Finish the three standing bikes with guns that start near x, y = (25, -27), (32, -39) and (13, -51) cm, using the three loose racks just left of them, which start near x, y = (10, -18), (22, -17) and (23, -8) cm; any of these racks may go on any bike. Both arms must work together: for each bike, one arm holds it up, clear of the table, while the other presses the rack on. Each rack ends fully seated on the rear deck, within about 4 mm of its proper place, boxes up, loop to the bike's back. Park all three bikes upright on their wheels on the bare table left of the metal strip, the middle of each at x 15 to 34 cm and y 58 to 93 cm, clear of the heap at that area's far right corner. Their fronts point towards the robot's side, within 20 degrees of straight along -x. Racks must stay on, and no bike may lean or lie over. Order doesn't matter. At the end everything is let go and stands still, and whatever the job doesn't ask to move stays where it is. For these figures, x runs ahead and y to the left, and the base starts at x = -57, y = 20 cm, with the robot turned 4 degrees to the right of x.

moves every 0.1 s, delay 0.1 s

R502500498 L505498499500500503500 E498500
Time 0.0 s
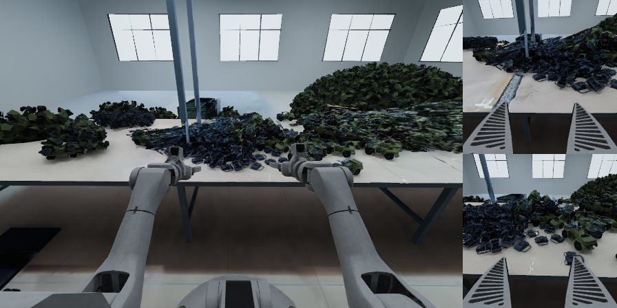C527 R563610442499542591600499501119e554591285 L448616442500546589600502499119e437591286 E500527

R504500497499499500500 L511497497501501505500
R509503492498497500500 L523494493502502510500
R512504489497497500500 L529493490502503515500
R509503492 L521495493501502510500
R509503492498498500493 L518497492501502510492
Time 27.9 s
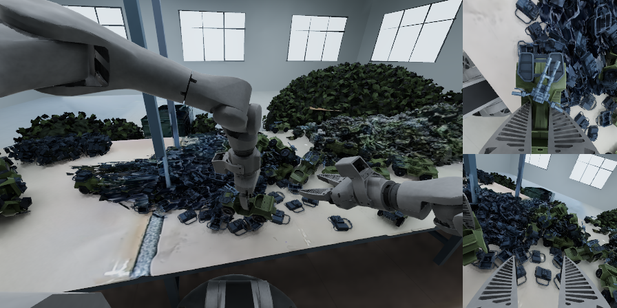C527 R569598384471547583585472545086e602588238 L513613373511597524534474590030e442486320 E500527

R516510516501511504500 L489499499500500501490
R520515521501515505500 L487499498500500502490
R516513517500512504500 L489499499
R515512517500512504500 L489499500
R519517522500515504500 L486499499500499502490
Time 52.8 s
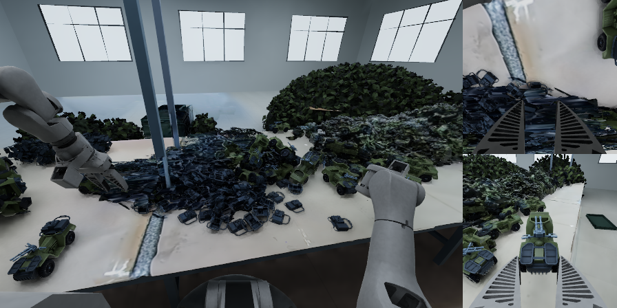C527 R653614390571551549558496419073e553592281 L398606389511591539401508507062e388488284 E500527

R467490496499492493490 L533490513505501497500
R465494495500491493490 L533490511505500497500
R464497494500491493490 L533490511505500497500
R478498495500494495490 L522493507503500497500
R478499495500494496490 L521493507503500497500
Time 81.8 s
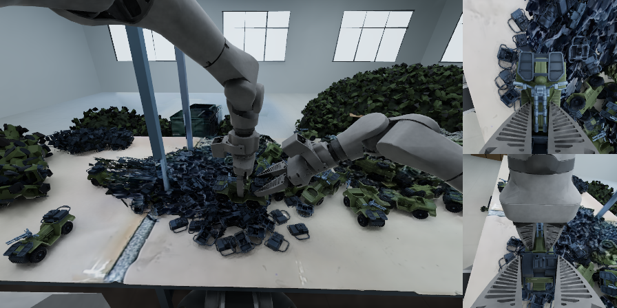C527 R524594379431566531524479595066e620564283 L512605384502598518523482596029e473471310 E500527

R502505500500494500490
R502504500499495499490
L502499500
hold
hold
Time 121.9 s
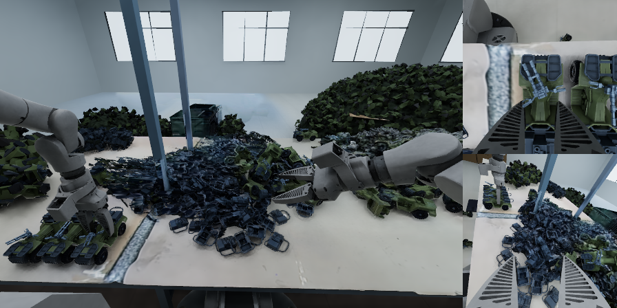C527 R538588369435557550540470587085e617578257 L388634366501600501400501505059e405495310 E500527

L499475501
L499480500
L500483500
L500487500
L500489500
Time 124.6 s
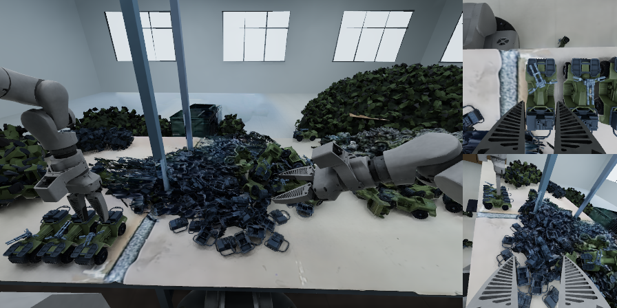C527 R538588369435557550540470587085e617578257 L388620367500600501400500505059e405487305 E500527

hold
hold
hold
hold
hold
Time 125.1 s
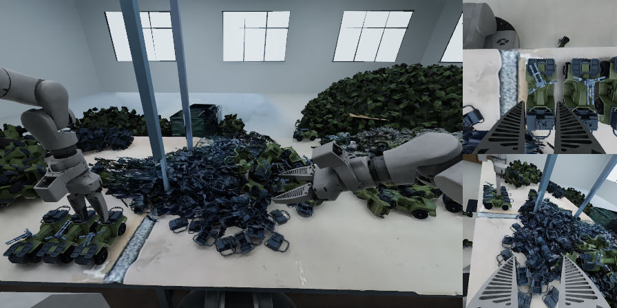C527 R538588369435557550540470587085e617578257 L388620367500600501400500505059e405487305 E500527

done
